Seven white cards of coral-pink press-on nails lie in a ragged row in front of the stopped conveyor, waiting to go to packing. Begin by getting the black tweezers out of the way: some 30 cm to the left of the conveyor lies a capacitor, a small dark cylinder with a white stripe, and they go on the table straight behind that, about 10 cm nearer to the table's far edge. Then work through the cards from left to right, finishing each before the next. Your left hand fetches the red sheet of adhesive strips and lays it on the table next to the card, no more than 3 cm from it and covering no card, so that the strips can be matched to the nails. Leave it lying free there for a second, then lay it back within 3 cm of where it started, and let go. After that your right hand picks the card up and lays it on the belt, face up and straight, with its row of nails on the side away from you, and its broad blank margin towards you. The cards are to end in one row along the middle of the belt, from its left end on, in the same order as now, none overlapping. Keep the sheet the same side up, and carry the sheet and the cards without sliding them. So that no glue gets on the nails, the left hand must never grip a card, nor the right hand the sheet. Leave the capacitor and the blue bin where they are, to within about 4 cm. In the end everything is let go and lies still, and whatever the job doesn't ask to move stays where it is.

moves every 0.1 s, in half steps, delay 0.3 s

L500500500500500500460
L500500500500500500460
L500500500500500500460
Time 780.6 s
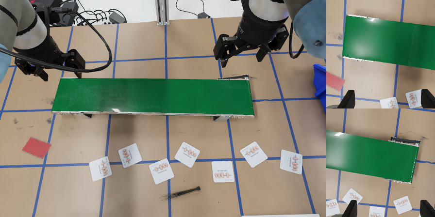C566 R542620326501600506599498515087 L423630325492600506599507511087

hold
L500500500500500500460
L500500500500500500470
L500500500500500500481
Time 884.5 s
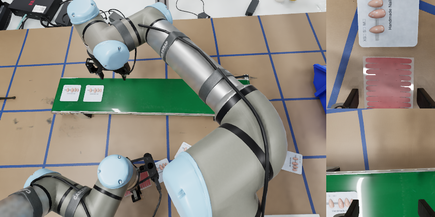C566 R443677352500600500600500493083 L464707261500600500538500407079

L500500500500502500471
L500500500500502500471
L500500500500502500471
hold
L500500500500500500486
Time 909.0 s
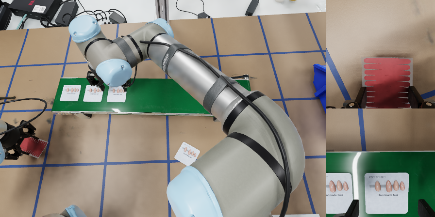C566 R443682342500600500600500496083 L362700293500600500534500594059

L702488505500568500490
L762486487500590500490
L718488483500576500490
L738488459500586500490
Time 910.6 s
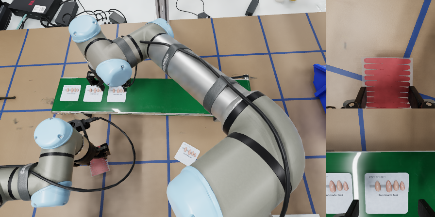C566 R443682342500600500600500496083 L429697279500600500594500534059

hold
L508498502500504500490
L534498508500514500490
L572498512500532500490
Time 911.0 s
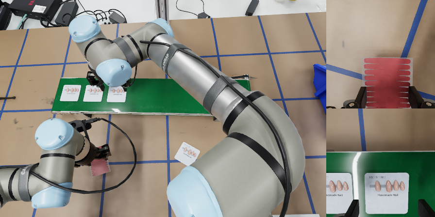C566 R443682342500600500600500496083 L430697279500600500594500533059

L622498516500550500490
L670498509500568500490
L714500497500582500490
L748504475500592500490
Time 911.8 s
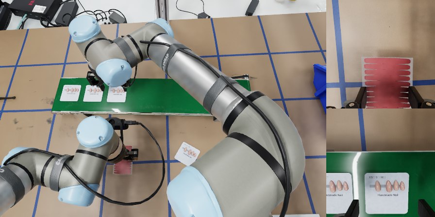C566 R443682342500600500600500496083 L457697279500600499600500496059

L694516413502568500490
L652514423500554500490
L602510446500536500490
L560506468500522500490
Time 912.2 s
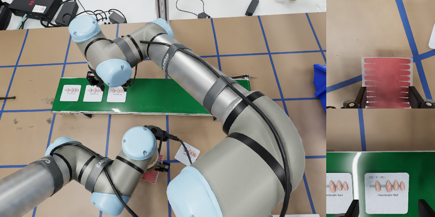C566 R443682342500600500600500496083 L482698272500600500594500466059

L532504484500510500490
L516502494
L508502498
hold
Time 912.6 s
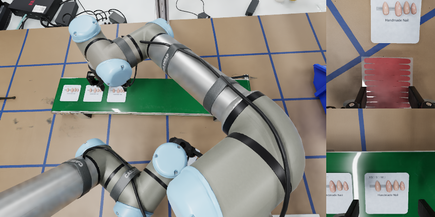C566 R443682342500600500600500496083 L497699264500600500586500449059

hold
hold
hold
hold
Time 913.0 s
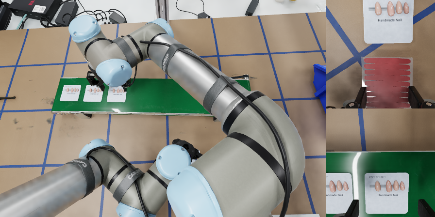C566 R443682342500600500600500496083 L498700264500600500586500448059

L502514502
L506540502
L508552500
L506546498
L504534496
L502520496
L500512496
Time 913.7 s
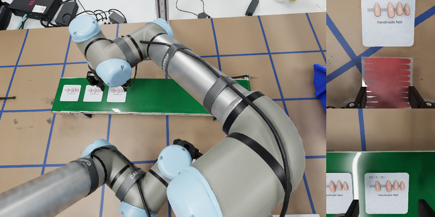C566 R443682342500600500600500496083 L499703264500600500586500448059

L498506496
L498504496
hold
hold
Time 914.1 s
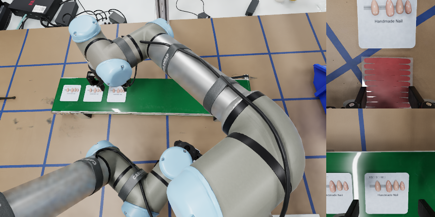C566 R443682342500600500600500496083 L500706264500600500586500449059

hold
hold
L500498500500500500520
L500498502500500500520
L500486502500500500520
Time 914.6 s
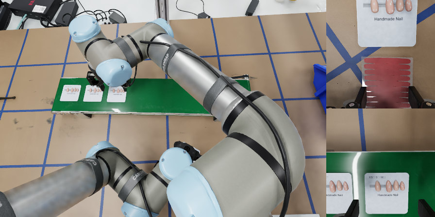C566 R443682342500600500600500496083 L499707264500600500586500448059

L500474502500500500520
L502462502500500500510
L502454502
L502450502
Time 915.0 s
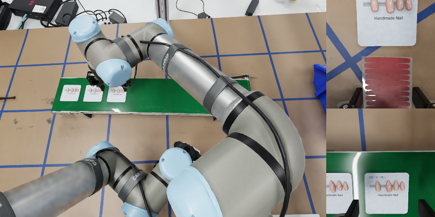C566 R443682342500600500600500496083 L499706263499600500586500448079

L502462502
L502472502
L502484502
L502490502
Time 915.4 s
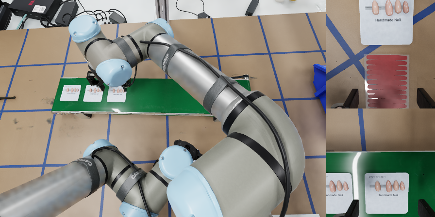C566 R443682342500600500600500496083 L499702264499600499586500448079

L502494502
L502496502
L502498502
hold
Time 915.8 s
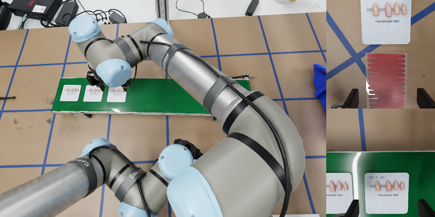C566 R443682342500600500600500496083 L499699263499600499586500448079

hold
L500516500
L500548500
L498566498
L496560496
L496544496
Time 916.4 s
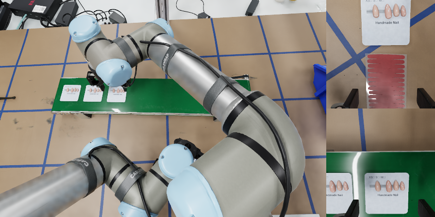C566 R443682342500600500600500496083 L500699264500600500586500448079

L496528496
L496516498
L496510498
L498506498
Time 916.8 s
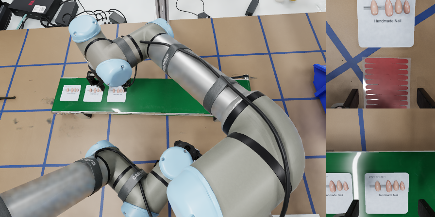C566 R443682342500600500600500496083 L500705264500600500586500448079

hold
hold
hold
hold
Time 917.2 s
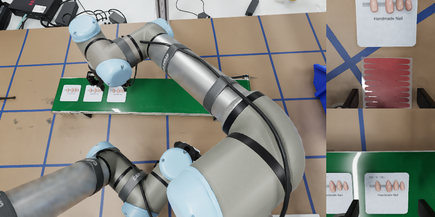C566 R443682342500600500600500496083 L499707264500600500586500448079

L500498500500500500471
L500498500500500500471
L500496500500500498471
hold
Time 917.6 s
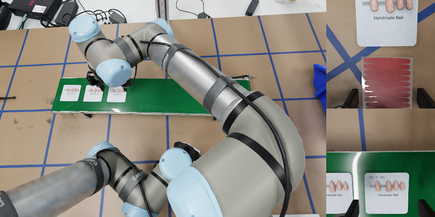C566 R443682342500600500600500496083 L499707263499600500586500448079

L500498502500500498486
L500500500500500500491
L500500500500500500491
L500500500500500500491
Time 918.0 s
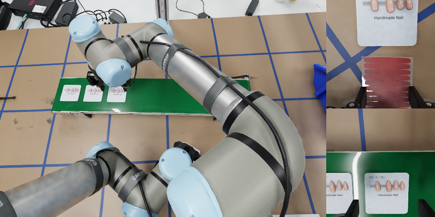C566 R443682342500600500600500496083 L499707263500600499586500448059

L500488500
L500476500
L500466500
L502458500
L502452502
L502462500
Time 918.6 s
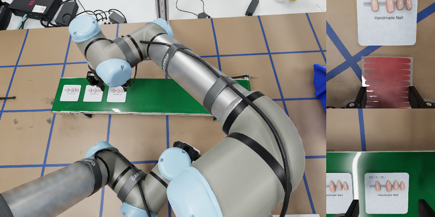C566 R443682342500600500600500496083 L499706263500600499586500448059

L502474500
L500484500
L500492500
L502496500
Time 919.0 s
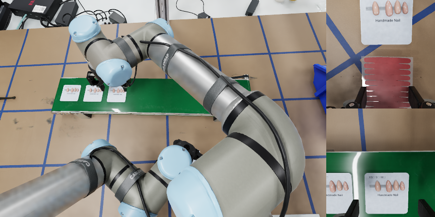C566 R443682342500600500600500496083 L499701264500600499586500448059

hold
hold
hold
L490500508500496500490
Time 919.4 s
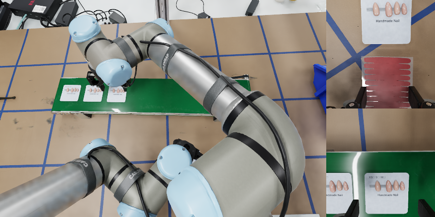C566 R443682342500600500600500496083 L499699264500600499586500448059

L458496526500484500490
L410492552500468500490
L354490574500450500490
L302488589500432500490
L260488587500418500490
L304492565500432500490
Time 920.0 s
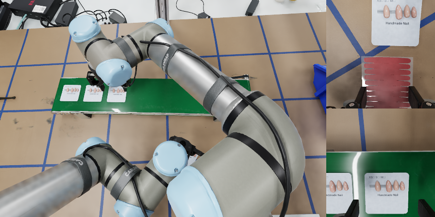C566 R443682342500600500600500496083 L495699267500600500589500453059

L290494549500426500490
L286496531498424500490
L278500515498418500490
L286502499498418500490
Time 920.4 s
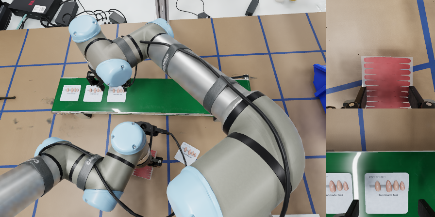C566 R443682342500600500600500496083 L468697278500600500599500485059

L314504489498428500490
L360506482500444500490
L408506484500462500490
L448504488500478500490
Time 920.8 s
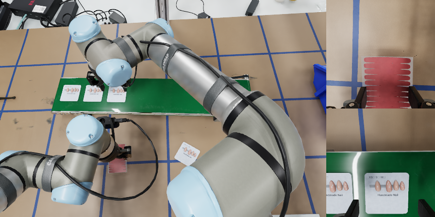C566 R443682342500600500600500496083 L442697280500600499598500518059

L474504492500488500490
L488502496
L494502498
L496502498
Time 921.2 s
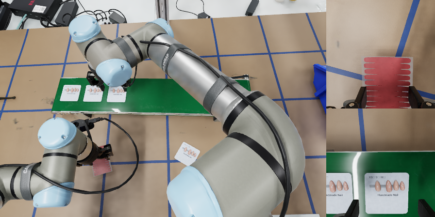C566 R443682342500600500600500496083 L431697279500600500595500532059

hold
hold
L488502508500496500490
L454502530500480500490
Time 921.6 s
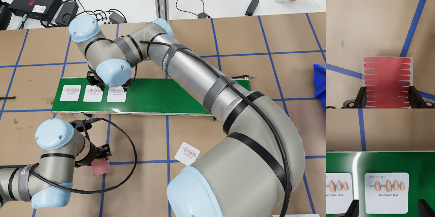C566 R443682342500600500600500496083 L430697279500600500594500534059

L400502558500458500490
L336502585500432500490
L274504597500410502490
L306504577500424502490
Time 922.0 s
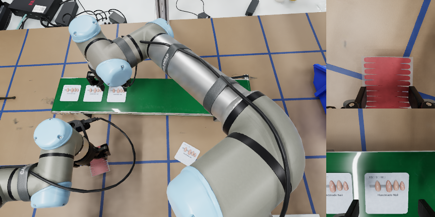C566 R443682342500600500600500496083 L428697279500600499593500536059

L272506567500416500490
L248508547500412500490
L296508533500430500490
L284508517500426500490
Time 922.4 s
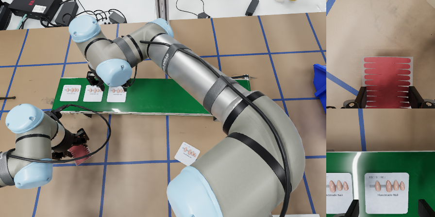C566 R443682342500600500600500496083 L407698290500600500578500563059

L298510501500432500490
L330508495500444500490
L376506492500460500490
L424504494500476500490
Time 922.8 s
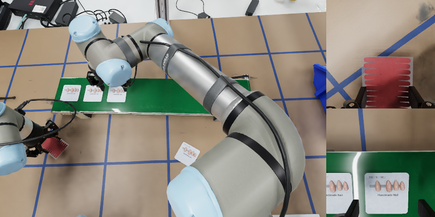C566 R443682342500600500600500496083 L380699294500600500553500585059

L460502498500486500490
L480500500500494500490
L490500502
L496498502
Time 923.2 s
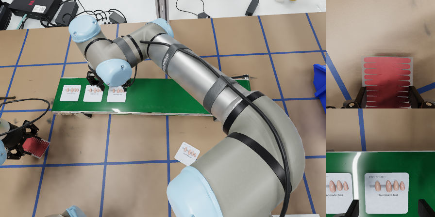C566 R443682342500600500600500496083 L363700293501600500536500593059

hold
hold
hold
L504500500
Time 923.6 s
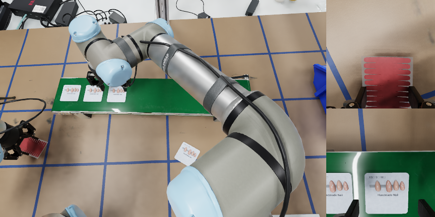C566 R443682342500600500600500496083 L361700293500600500534500594059

hold
L502514500
L502540500
L500554500
L502550498
L500536498
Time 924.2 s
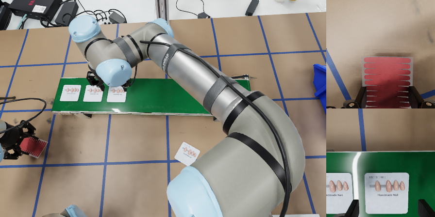C566 R443682342500600500600500496083 L361700294500600500534500594059

L500522498
L500512498
L500506498
L500504498
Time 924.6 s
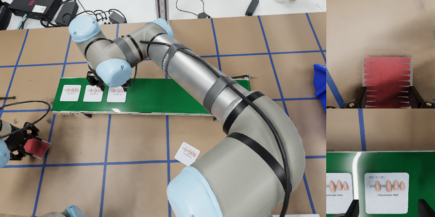C566 R443682342500600500600500496083 L362706294500600500535500594059

hold
hold
L500500498500500500520
L500500500500500500520
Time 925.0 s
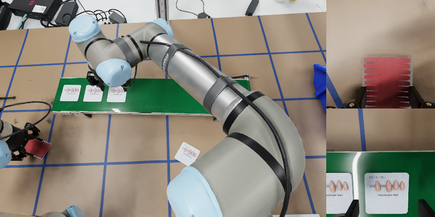C566 R443682342500600500600500496083 L362706294501600500535500594059

L500486500500500500520
L500474500500500500520
L500462500500500500510
L498454502
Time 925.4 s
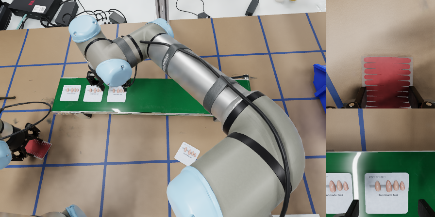C566 R443682342500600500600500496083 L362707293501600500535500594064

L498450502
L498460502
L498472502
L498482502
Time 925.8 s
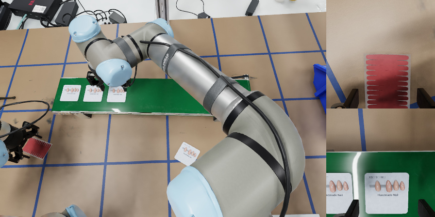C566 R443682342500600500600500496083 L362702293501600499534500594079

L498490502
L498494502
L498496502
L498496502
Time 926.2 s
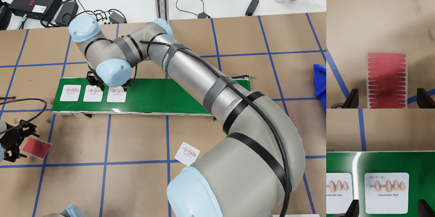C566 R443682342500600500600500496083 L362700293501600499534500594079

hold
hold
hold
hold
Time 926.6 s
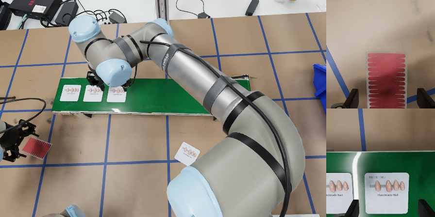C566 R443682342500600500600500496083 L362699293501600500534500594079

hold
R504500496
R518502488500504500500
R540502474500510500500
R564504458500516500500
R590508440500520500500
R610512422500524500500
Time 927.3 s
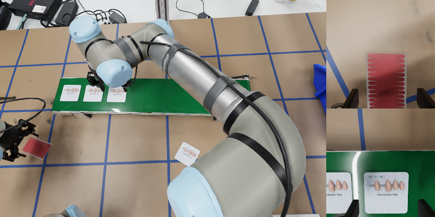C566 R444682341500600500600500496083 L362699293501600500535500594079

R626518406500526500500
R636522392500528500500
R636524386500528500500
R628526386500526500500
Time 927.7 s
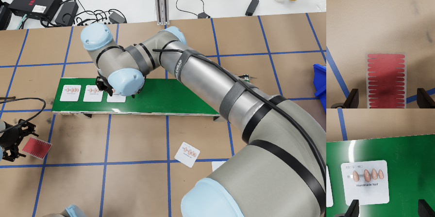C566 R455683334500600500599500487083 L361699293501600500535500594079

R610524398500522500500
R584520420500516500500
R556514446500512500500
R534508468500506500500
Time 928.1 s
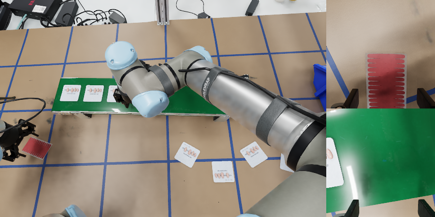C566 R469686322500600500597500477083 L361699293501600500535500594079

R518504484
R510500492
R504500496
hold
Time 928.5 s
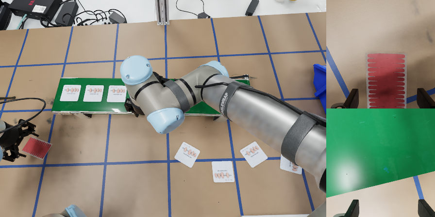C566 R477688314500600500596500472083 L362699293501600500535500594079

hold
hold
R510502496500502500500
R538508480500508500500
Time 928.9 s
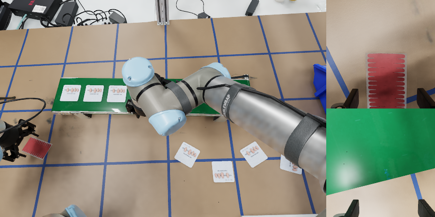C566 R478688313500600500596500471083 L362699293501600500535500594079

R574520454500516500500
R614530422500524500500
R646542392500530500500
R664550369500534500500
R666554357500534500500
R648552362500532500500
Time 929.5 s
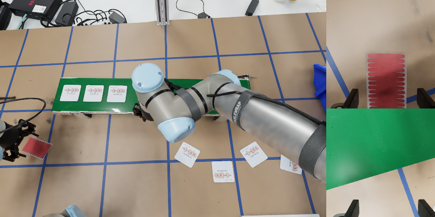C566 R485690309500600500594500466083 L362699293501600500535500594079

R616542386500526500500
R576528422500518500500
R544518454500510500500
R522510476
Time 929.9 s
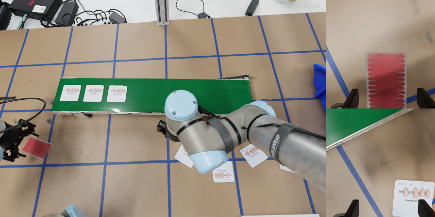C566 R507697291500600500588500452083 L362699293501600500535500594079

R510504488
R504502494
hold
hold
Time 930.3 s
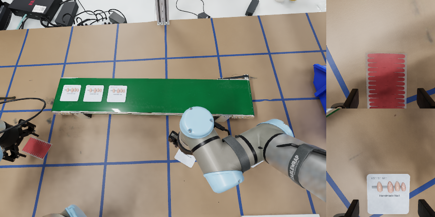C566 R512699285500600500585500448083 L362699293501600500535500594079

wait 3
R498520502
R498556502
R498574500
R498566498
R500548496
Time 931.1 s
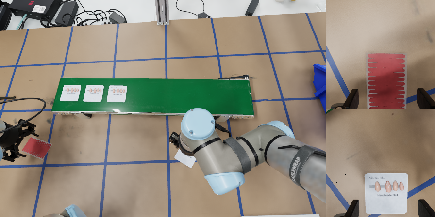C566 R512700285500600500585500448083 L362699293501600500535500594079

R500528496
R500514498
R500508498
R500504498
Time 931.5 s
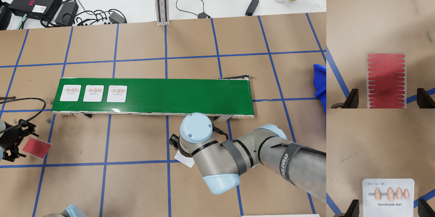C566 R512707285500600500585500448083 L362699293501600500535500594079

hold
hold
hold
R500500500500500500480
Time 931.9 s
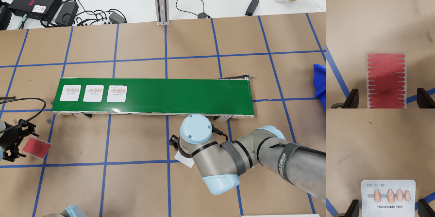C566 R512708285500600500585500448083 L362699293501600500535500594079

R500500500500500500480
R500500500500500500480
hold
R500500500500500500491
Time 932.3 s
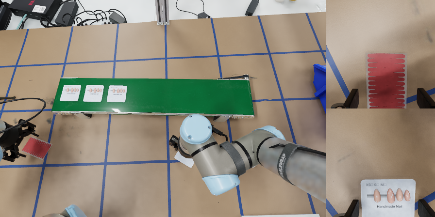C566 R512708285500600500585500448083 L362699293501600500535500594079

R500500500500500500491
R500488500500500500491
R500476500
R500464500
R498454502
R498450502
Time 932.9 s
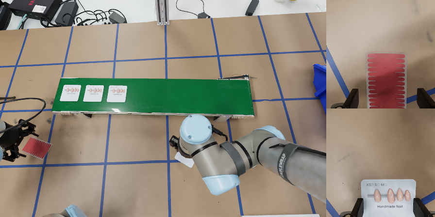C566 R512708284500600500585500448072 L362699293501600500535500594079

R498448502
R498448502
R500448502
R500458502
